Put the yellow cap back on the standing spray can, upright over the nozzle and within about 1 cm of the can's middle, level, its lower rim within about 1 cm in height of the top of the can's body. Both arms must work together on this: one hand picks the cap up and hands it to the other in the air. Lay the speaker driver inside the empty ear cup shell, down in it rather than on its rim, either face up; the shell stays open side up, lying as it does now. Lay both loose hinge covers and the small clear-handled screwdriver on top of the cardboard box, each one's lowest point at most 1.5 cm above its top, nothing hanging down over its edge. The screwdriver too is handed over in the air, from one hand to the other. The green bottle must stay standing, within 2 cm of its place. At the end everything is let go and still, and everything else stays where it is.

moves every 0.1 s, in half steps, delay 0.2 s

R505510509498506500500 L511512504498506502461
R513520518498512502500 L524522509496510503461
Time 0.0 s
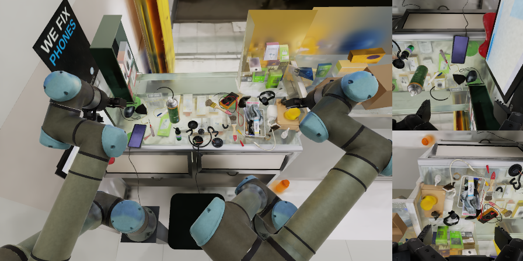C558 R597667379501587549400501500088 L413667381499587549400498501088

R526548539497528505500 L554550520495524507461
R538564551495538507500 L573566528491532507477
R549586570491552509500 L594590535490544512493
R556594579491558509500 L601596538488546512500
R557602585491562509500 L607604539488550512500
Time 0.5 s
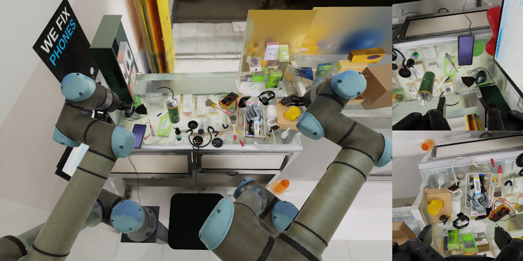C558 R604677388508589545402498522088 L425677385503590544402494519048

R557602583491560509500 L607600541488548512500
R557602583489560510500 L607602539488550512500
R557602583491562509500 L607602539488550512500
R557600585491562509500 L607602539486550512500
R557600583491562509500 L607602539486548514500
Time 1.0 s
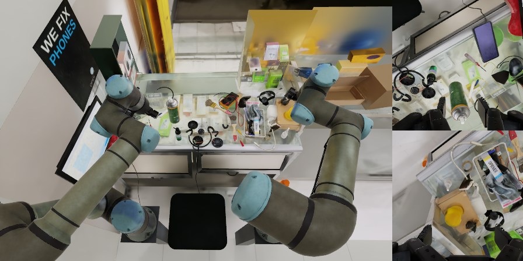C558 R618702408521593530428494569088 L451702395510594532420489559048

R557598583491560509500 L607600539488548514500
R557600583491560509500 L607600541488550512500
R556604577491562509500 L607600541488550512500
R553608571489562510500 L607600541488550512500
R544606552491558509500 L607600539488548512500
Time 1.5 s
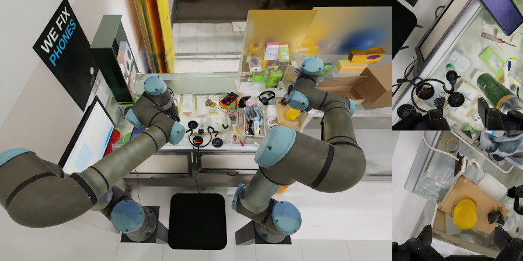C558 R630722425524596514464495593088 L473723403510598519446489583048

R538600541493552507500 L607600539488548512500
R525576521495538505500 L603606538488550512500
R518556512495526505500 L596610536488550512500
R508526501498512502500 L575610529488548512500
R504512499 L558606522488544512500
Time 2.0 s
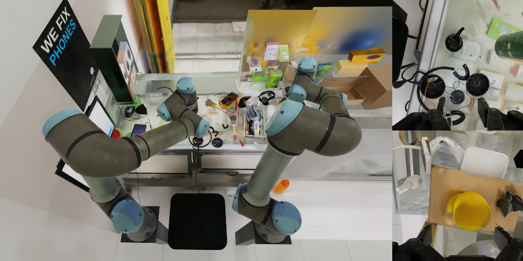C558 R637742433521598500500500600088 L497748413505600506486495599048

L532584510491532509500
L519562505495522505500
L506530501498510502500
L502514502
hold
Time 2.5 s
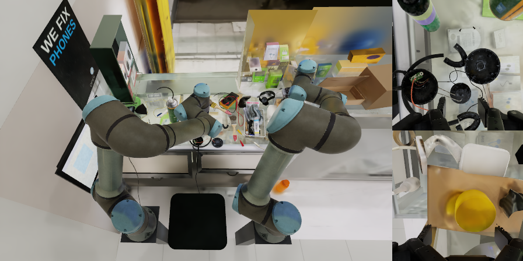C558 R637743433521598500501500600088 L503763415500600500506500600048

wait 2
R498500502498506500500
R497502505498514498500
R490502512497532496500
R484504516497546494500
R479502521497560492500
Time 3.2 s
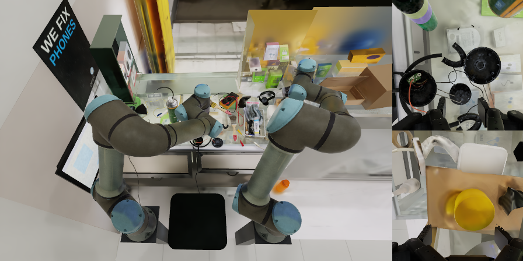C558 R637743433522598497510500600088 L503763415500600500506500600048

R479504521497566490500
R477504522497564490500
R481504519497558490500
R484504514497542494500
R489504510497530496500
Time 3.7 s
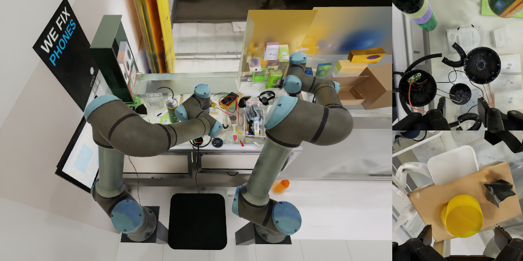C558 R633743438524596484555500584088 L503763415500600500506500600048

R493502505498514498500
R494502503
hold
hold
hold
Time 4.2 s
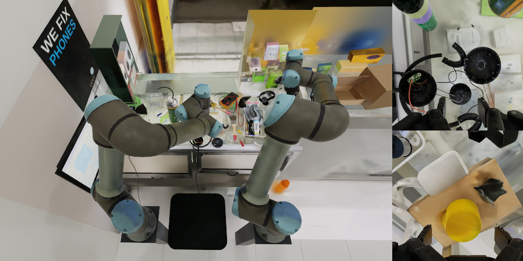C558 R632743439524595480565500576088 L503763415500600500506500600048

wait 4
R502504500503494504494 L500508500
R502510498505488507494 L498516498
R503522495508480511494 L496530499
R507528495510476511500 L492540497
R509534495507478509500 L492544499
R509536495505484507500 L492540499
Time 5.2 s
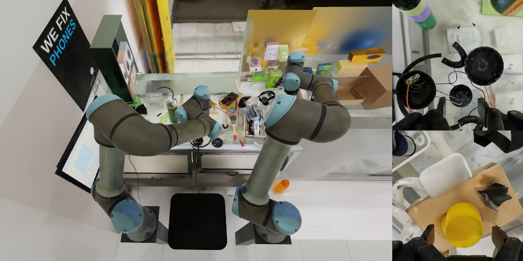C558 R632748439520597487555500583082 L503768414500600500506500600048

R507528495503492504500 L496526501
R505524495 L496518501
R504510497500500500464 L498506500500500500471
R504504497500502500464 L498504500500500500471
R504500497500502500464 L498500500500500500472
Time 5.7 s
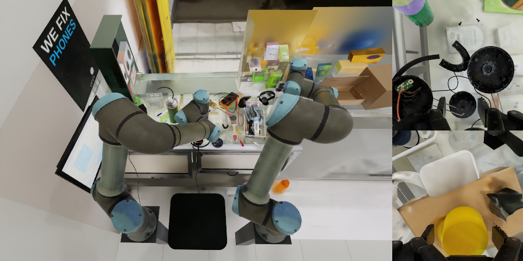C558 R633753438518598489551500586074 L502773415500600500506500600043

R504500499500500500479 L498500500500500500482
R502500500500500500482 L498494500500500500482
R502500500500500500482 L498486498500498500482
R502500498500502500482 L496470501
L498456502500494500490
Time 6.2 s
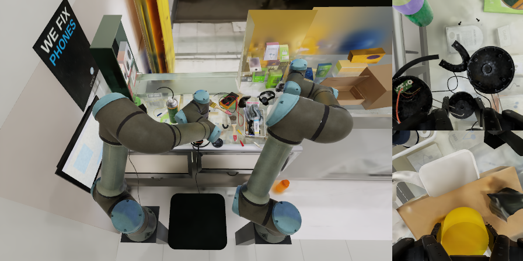C558 R633753438518598489551500586064 L502773414500600500506500600038

L490458512500480500490
L480468517500464500490
L468484527502446500490
L464492528502436500490
L460498532502430500490
